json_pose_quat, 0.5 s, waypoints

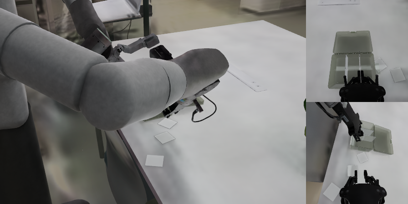R 447 -106 101, 8 64 -76, 97 11 19, 20. L 441 62 71, 64 -1 -77, -1 -100 1, 1. Camera 82 -830 613, 34 79 -51, 92 -39 0
{"right": {"position": [0.447, -0.106, 0.101], "rotation": [0.188, -0.599, -0.722, -0.290], "gripper": 0.020}, "left": {"position": [0.441, 0.062, 0.071], "rotation": [0.004, 0.940, -0.002, 0.340], "gripper": 0.001}}

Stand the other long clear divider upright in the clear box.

{"right": {"rotation": [0.189, -0.598, -0.723, -0.291], "gripper": 0.021}, "left": {"position": [0.441, 0.062, 0.058], "rotation": [0.001, 0.940, -0.007, 0.342], "gripper": 0.000}}
